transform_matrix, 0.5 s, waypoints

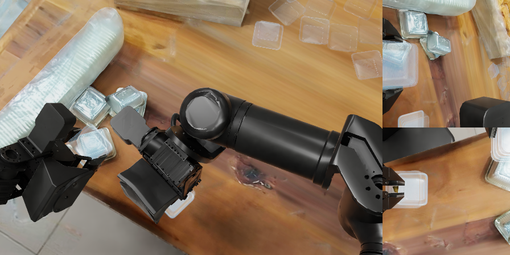R 367 -9 91, 0 0 -100, 74 -68 0, 9. L 429 152 125, 50 -45 -74, -68 -74 0, 63. Camera 135 -57 1094, 33 2 -94, 5 -100 0
right matrix: 0.676 0.736 -0.001 0.367 0.736 -0.676 0.002 -0.009 0.001 -0.002 -1.000 0.091; gripper: 0.009
left matrix: 0.544 -0.677 0.496 0.429 -0.503 -0.736 -0.453 0.152 0.672 -0.003 -0.741 0.125; gripper: 0.063

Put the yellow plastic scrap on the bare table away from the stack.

right matrix: 0.677 0.736 0.001 0.357 0.736 -0.677 0.004 -0.096 0.004 -0.002 -1.000 0.091; gripper: 0.003
left matrix: 0.544 -0.677 0.496 0.424 -0.503 -0.736 -0.453 0.146 0.672 -0.004 -0.741 0.125; gripper: 0.062
